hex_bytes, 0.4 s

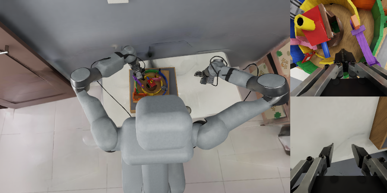R 415 1165 551, -11 94 33, -99 -14 7, 42. L -16 1170 518, 30 94 -16, -91 24 -33, 0. Camera 1316, 0 95 31, 100 0 0

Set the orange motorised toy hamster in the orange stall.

78155289983B7C95EF90B800800800800800800FFF
